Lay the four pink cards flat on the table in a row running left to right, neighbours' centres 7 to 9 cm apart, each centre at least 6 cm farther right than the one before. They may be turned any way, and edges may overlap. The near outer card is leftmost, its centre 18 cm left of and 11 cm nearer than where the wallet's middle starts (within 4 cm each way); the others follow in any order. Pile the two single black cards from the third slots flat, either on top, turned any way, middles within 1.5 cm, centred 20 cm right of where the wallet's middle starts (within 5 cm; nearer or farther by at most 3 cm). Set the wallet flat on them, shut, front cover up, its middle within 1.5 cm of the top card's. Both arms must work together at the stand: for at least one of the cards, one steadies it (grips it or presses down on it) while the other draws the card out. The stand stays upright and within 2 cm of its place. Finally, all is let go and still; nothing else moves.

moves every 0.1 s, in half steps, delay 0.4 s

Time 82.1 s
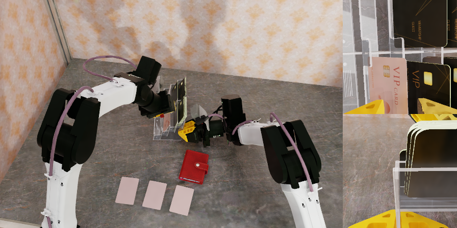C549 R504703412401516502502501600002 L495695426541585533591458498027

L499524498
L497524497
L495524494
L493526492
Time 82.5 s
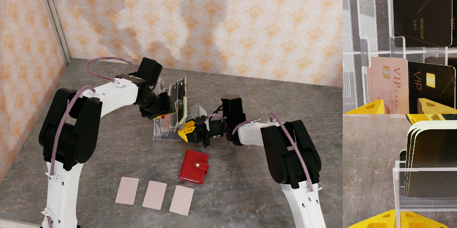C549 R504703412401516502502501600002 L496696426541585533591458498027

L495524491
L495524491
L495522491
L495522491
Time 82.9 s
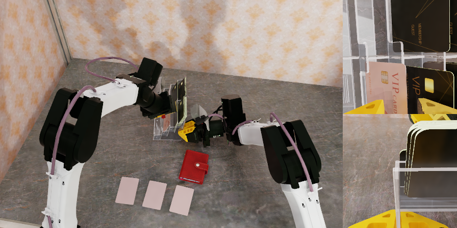C549 R504703412401516502502501600002 L496697427541585534590457497027

L495520494
L497510497
hold
hold
hold
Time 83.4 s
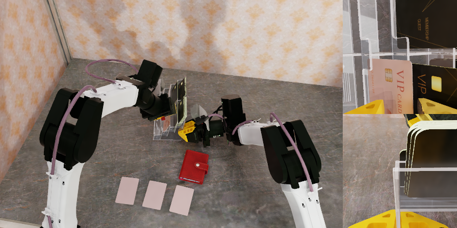C549 R504703412401516502502501600002 L496699426540585533591458498027

hold
hold
L492498499
L485498498
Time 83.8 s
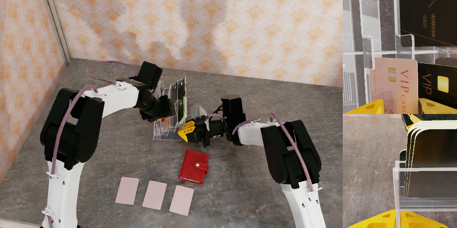C549 R504703412401516502502501600002 L496700426541585533591458498027

L486498499
L486490499
L480488499
L476486500
L473484500501500507495
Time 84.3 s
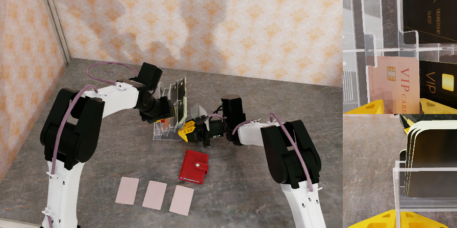C549 R504703412401516502502501600002 L496701425540586532591458498027

L470484499502500514495
L469484498501500523492
L468484496501498531492
L469486498500498540492
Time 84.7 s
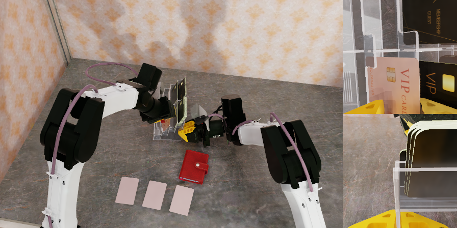C549 R504703412401516502502502600002 L496701425542585532590457497026

L480484496499500538492
L490488495499502530495
L491498489497504521500
L487506488495502515500
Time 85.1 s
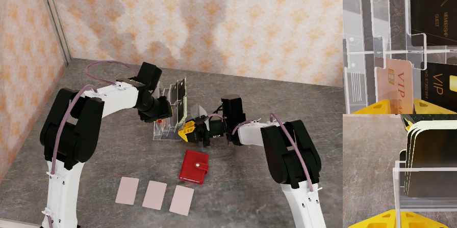C549 R504703412401516502502502600002 L492700426533588534594465499015

L488502492494502511500
L491502492494504508500
L492500494495504507500
L496496495497504505500
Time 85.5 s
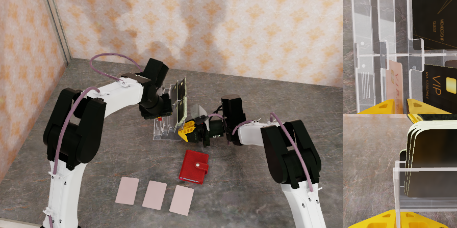C549 R504703412401516502502502600002 L492698426525590536597474499010

L496494498
L498496501
hold
hold
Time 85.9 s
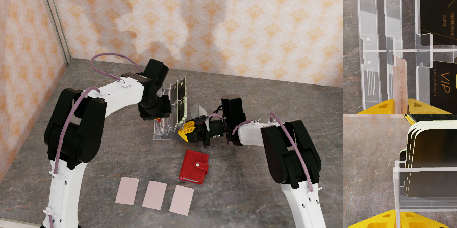C549 R504703412401516502502502600002 L491699425522592533597477498010

hold
hold
hold
hold
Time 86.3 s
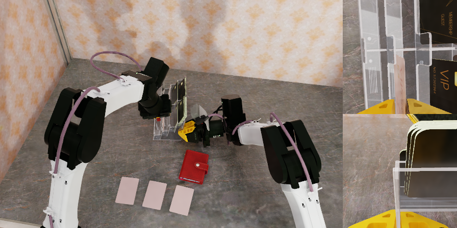C549 R504703412401516502502502600002 L491698425522592533598478498010

L501498502502500499495
L501498502502498499495
L501498502502500499495
hold
hold
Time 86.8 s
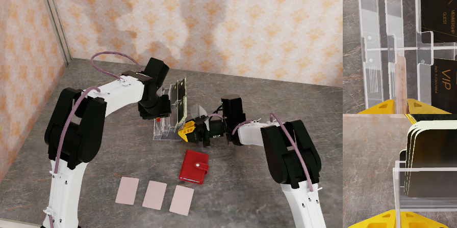C549 R504703412401516502502502600002 L491698425522592533598478498005

hold
L500494500502500499506
L500488500
L497476500
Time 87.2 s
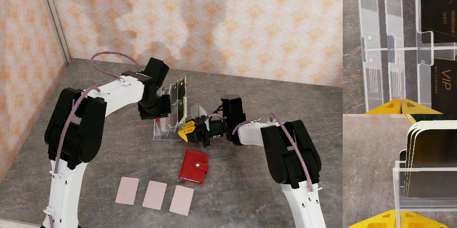C549 R504703412401516502502501600002 L491698425522592533598478498001

L496466498
L493450498
L490436495
L488430495
L485428492
L485438492
L485448492
L488454492
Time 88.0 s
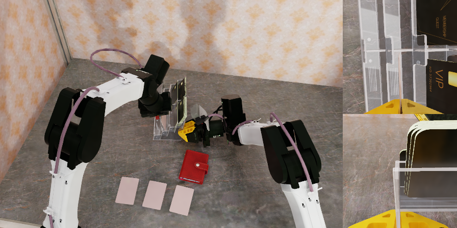C549 R504703412401516502502501600002 L491695426521592532598478497001

L489454494
L489454496
L490452498505500496500
L493458498505500496500
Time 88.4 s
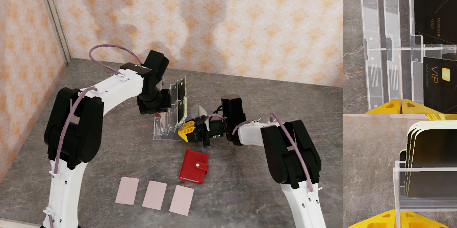C549 R504703412401516502502501600002 L491693425521593531598479498001

L497472500
L500492497
L502506496
L503510497
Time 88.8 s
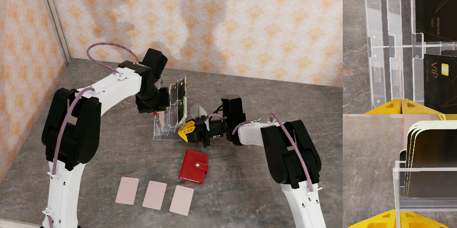C549 R504703412401516502502501600002 L489688425521592533598478498001

L503508500
L503508500
L503508500
L503506500
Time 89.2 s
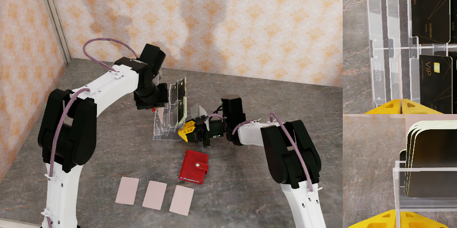C549 R504703412401516502502501600002 L489686425521592534598478498001

L501506502
L501506502
L501506502
L492496488
L485486476
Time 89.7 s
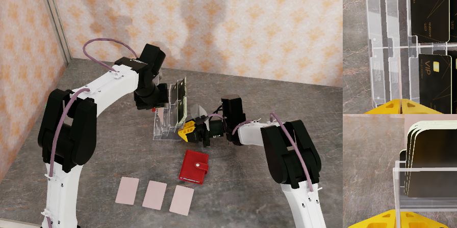C549 R504703412401516502502501600002 L489686425522592533597478497001

L473472441499500496500
L461456407498502491500
L468454377499506480500
L484458368501510467500
L512482365497512460500
L539498374498514454500
L573504389499512453500
L600506395500512455500
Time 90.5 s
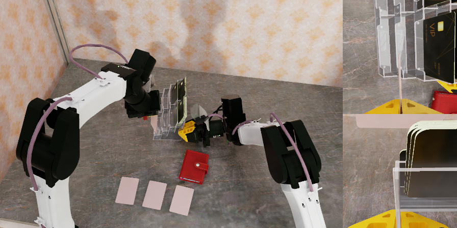C549 R504703412401516502502501600002 L483681407528591530596472496001

L618500401502510453500
L618498408502508453500
L612498413500504455500
L612496416499502453500
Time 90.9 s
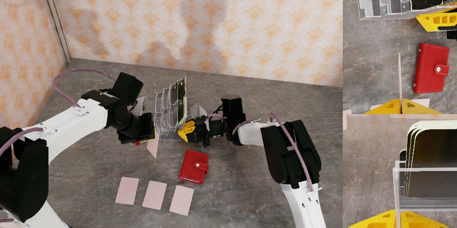C549 R504703412401516502502501600002 L488684386545586523589456491001

L612496416499500453500
L612496416501500452500
L598520433502498456500
L584544453501494459500
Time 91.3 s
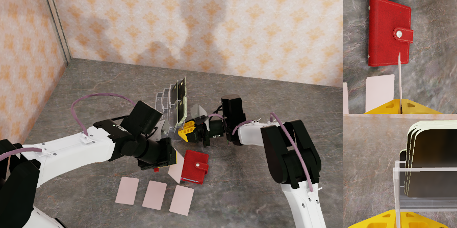C549 R504703412401516502502501600002 L504688369560578516580442485001

L556566486502490469500
L535566504504488478500
L526536517507488478500
L524516519510490478500
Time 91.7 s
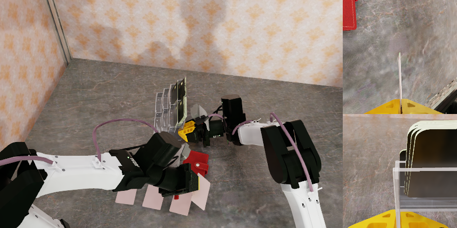C549 R504703412401516502502501600002 L519694353573568509568429483001

L519508513510492481500
L511512509507494486500
L505510506506494489500
L503506503503494492500
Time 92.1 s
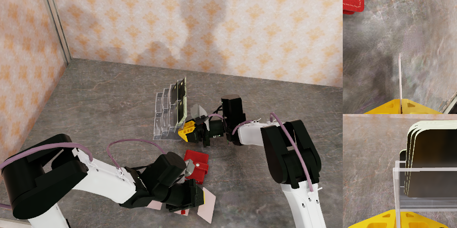C549 R504703412401516502502501600002 L522706353575565510566426486001

L500504503505494493500
L498504501503494495500
L496506501502494496500
L494508500502494496500
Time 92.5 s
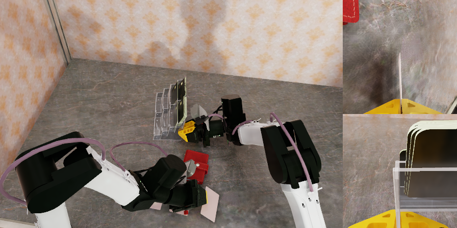C549 R504703412401516502502501600002 L524707354577562512564424485001

L494508500502494496500
L497506500
hold
L506492500
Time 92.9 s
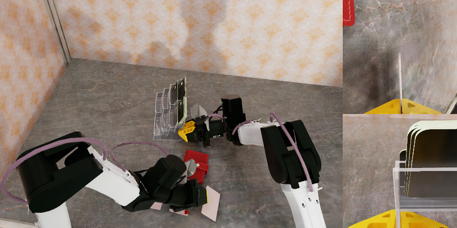C549 R504703412401516502502501600002 L524707354578561512563424484001

L503496500
hold
hold
hold
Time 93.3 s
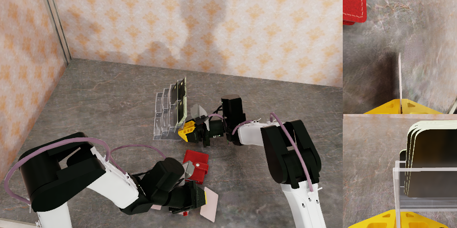C549 R504703412401516502502501600002 L524708354579560514562423485001

hold
L499502498500502503514
L496502498500502503508
L490500501500502503505
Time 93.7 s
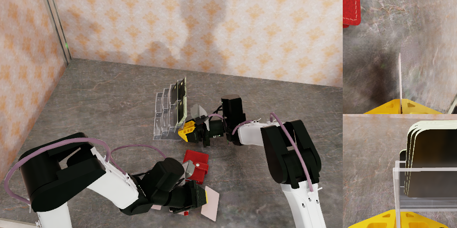C549 R504703412401516502502501600002 L524707354579560515561422485001

L483500502
L470496505500500503505
L461488507
L464454510502502499509
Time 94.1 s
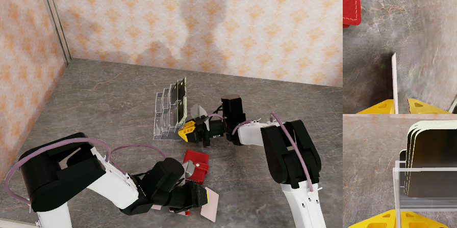C549 R504703412401516502502501600002 L524708354579560515561422485009

L473424505502504499507
L466400516501506502511
L457394532499504508507
L443412568502498517500
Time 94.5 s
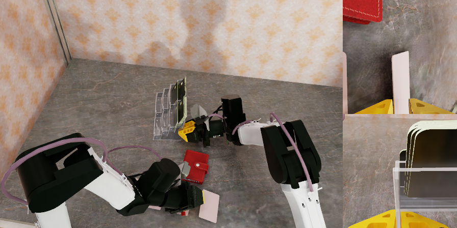C549 R504703412401516502502501600002 L519708355578561516563423487016

L430436584500496524500
L419466589497496530500
L416476589496496532500
L423474588495498531500
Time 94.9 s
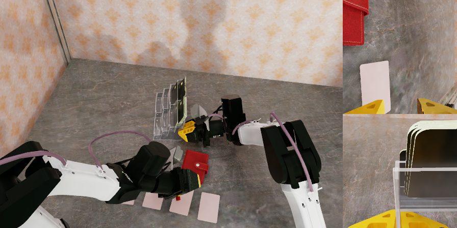C549 R504703412401516502502501600002 L515690363578558522562422486027

L426476588495498531500
L437482595494500527500
L446484600496500522500
L471492607494504518500
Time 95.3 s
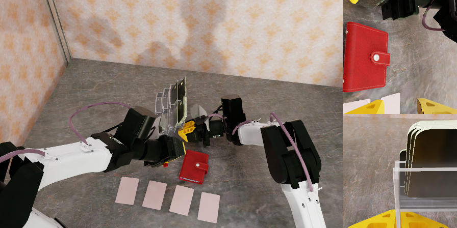C549 R504703412401516502502501600002 L503683383568567530572431492027

L488494611495506512500
L499494615495506510500
L500492616495506507500
L500490619494506505500
